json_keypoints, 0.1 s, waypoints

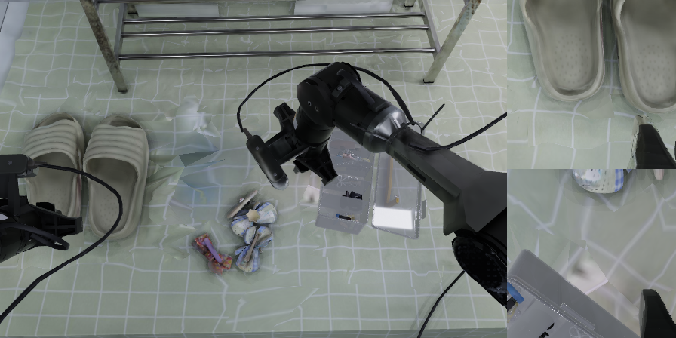R 362 -24 94, 11 10 -99, 83 54 15, 19. L 237 336 168, 50 0 -86, 2 -100 1, 20. Camera 9 49 761, 45 0 -89, -1 -100 0
{"right": {"points": [348.0, -36.0, 212.5, 345.3, -34.5, 91.0, 378.1, -13.3, 96.9]}, "left": {"points": [176.6, 335.5, 271.2, 237.4, 315.7, 167.8, 236.8, 355.6, 167.5]}}

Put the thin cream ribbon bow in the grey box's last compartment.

{"right": {"points": [331.3, 13.3, 198.0, 329.2, 11.6, 75.9, 360.8, 42.9, 83.3]}, "left": {"points": [176.7, 334.7, 271.8, 237.5, 315.9, 168.2, 236.6, 355.3, 168.0]}}
